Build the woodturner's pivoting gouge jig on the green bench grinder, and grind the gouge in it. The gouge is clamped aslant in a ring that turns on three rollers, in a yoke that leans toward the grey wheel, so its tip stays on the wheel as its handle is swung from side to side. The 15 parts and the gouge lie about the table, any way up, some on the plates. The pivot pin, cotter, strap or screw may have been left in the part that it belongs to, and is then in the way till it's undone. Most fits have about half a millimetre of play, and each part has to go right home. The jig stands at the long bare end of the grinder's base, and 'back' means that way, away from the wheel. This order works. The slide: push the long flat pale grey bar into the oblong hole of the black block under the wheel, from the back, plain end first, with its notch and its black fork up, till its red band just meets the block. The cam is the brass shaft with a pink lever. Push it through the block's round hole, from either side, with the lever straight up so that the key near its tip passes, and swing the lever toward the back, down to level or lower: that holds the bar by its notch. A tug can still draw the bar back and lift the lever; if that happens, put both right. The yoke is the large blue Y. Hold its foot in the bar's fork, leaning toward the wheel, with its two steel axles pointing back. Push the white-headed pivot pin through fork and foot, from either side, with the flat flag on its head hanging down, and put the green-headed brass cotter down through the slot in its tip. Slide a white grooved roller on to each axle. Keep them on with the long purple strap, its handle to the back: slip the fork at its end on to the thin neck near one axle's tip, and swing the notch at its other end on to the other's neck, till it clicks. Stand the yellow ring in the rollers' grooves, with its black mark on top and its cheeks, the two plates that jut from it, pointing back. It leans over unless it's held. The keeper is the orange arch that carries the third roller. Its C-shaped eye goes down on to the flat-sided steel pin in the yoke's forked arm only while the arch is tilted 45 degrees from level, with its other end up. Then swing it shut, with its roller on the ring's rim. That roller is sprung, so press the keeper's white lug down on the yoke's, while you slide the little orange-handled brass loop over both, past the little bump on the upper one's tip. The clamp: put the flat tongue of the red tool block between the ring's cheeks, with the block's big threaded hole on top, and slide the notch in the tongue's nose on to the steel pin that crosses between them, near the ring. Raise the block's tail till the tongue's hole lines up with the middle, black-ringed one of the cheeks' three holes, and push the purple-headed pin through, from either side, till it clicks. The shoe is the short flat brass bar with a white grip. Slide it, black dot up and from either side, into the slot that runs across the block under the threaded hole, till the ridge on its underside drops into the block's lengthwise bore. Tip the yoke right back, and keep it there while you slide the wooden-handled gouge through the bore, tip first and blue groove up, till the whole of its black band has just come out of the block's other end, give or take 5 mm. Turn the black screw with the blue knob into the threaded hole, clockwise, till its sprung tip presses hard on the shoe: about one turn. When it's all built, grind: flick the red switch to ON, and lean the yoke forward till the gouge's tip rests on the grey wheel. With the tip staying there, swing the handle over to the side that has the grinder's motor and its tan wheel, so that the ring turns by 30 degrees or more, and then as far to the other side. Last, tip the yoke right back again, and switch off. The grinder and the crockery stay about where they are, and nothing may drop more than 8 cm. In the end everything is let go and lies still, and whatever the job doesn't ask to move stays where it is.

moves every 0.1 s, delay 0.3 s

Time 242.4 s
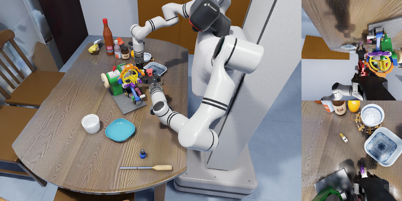C545 R481694491500600505600500508029e527603511 L498650448485520597401503484022e535614325

R501508500
R501508500
R500508500
R500508500
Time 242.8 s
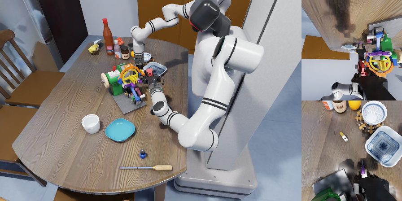C545 R481697491500600505600500508029e527604510 L498650448485520597401503484022e535614325

R500507500
R500506500
R500505500
R501503499
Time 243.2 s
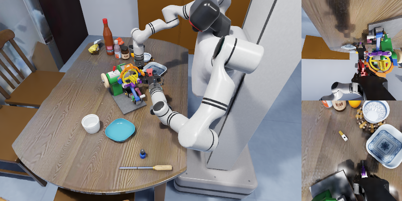C545 R481700491500600505600500508029e527605509 L498650448485520597401503484022e535614325

R501502499
hold
hold
hold
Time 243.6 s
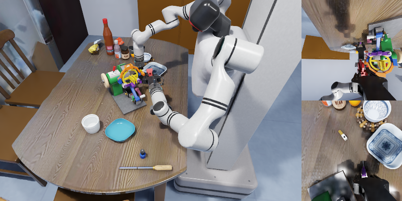C545 R481701491500600505600500508029e527605509 L498650448485520597401503484022e535614325

R500501500500499500472
R500501500500499500472
R500500500500500500483
R500500500500500500488
R500500500500500500488
R500500500500500500488
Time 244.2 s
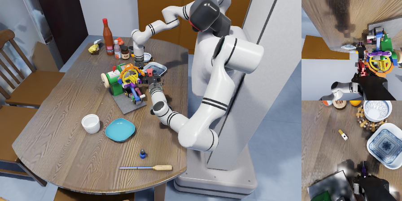C545 R481701491500600505600500509013e528605509 L498650448485520597401503484022e537615325

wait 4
R501489499499499500490 L490485493505492503490
R503477498498498500490 L479470486509485506490
R506468495495495499490 L476475480511481505490
R510466492493492497490 L477485476512481505490
R515461487489487497490 L482495477511484504490
R518457482486483497490 L484500479509486503490
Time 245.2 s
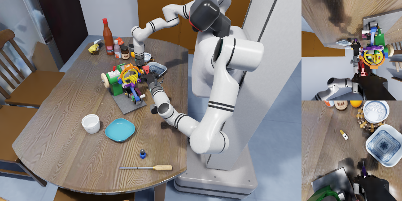C545 R483694489501600501599499513013e528603513 L491642443468509594405498468022e548619327

R521455481485481498490 L490503485507490502490e531513526
R521454480484480499490 L494504490505493501490e521510522
R521454480484479500490 L497502496503497501490
R520454479484478502490
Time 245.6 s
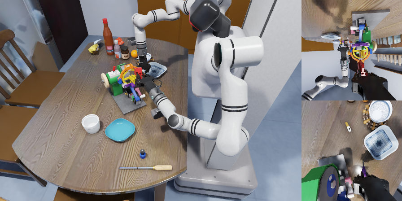C545 R490677481507598483593500537013e531597520 L484641434450495586414498450022e565626334

R519455477485476505490
R518456477485474508490
R516459475486470512490
R514462474487468515490
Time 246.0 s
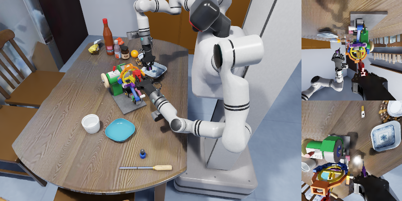C545 R498658471513592464575515564013e533593525 L484642433448493585415499448022e568627338

R509472473491466519490
R503481474494466522490
R496496477499467523490
R490508480504469524490
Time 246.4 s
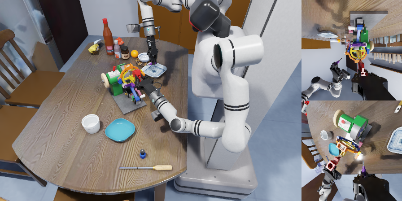C545 R504643459512588454526542587013e533591525 L484642433448493585415499448022e568627338

R484521485510472523490
R480528489513475523490e486508479
R480529493513480519490e487509480
R482527495513484515490
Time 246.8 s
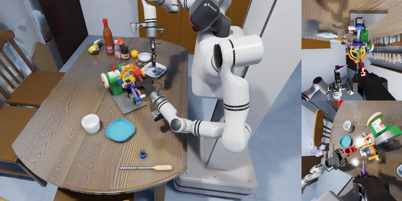C545 R501646453503593462478537590013e529592521 L484642433448493585415499448022e568627338

R486519498510489510490
R491511497507493506490
R495505498503497503490
R498501498
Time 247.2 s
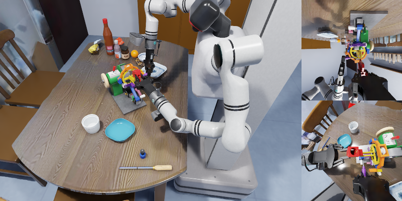C545 R494657452489597479452514586013e525594515 L484642433448493585415499448022e568627338

hold
hold
hold
L500502501
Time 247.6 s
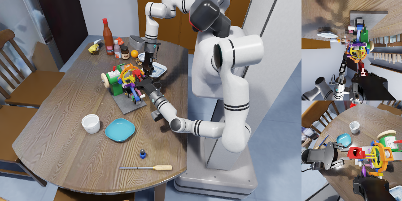C545 R492659452487597481449510586013e524594513 L484642433448493585415499448022e568628338

L499503503501501501490
L499502502
hold
hold
hold
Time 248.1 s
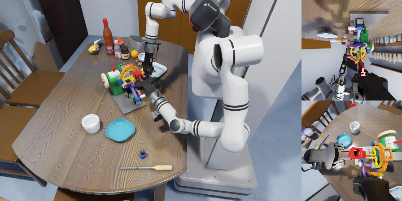C545 R492659452487597481449510585013e524594513 L483643434449491585414498448022e568628339

hold
L499502502
L497503504
L497503505
L497502505
L497503505
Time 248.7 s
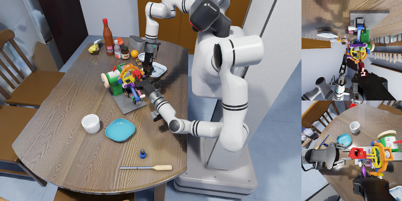C545 R492659452487597481449510585014e524594513 L483643435449491585414499448022e567629340

L498503505
L498503505
L497503505
L497503505e493500499
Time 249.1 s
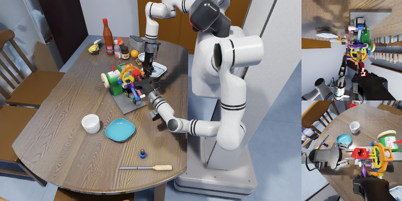C545 R492659452487597481449510585014e524594513 L482644437449491585414499448022e565630342

L497503505e493500499
L497504505
L498504504
L497502505
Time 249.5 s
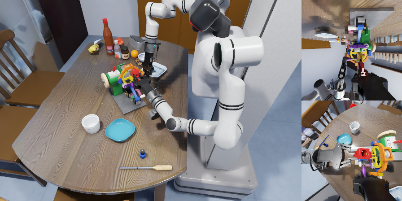C545 R492659452487597481449510585014e524594513 L480645439449491585414498448022e563630343

L497503505
L497503505
L497503505
L497502505
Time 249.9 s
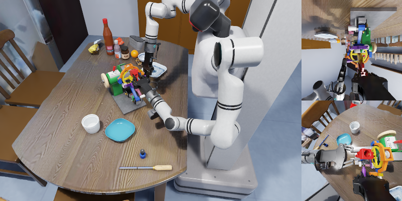C545 R492659452487597481449510585014e524594513 L479646441449491585414498448022e562631344

L498502505
L497502505
L497503505e493500499
L498502505e493500499
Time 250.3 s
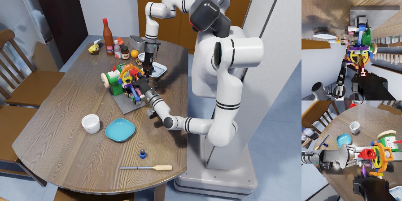C545 R492659452487597481449510585014e524594513 L478647442448491585414499448022e560631345

L498503503
L498503503
L499501502
hold
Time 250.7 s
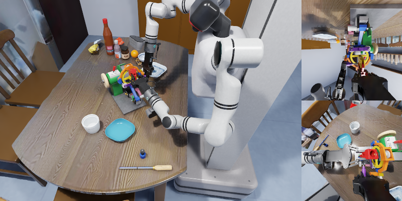C545 R492659452487597481449510585014e524594513 L477648444449491585414498448022e558632346

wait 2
R498500498
R497501497499499502490
R497500496
R500501498
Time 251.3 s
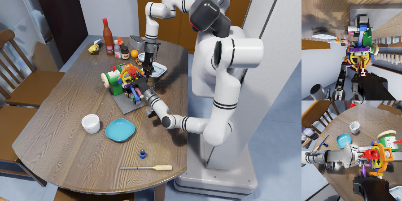C545 R492659452487597481449510586014e524594513 L477648444449491585414498448022e558632346

hold
hold
hold
hold
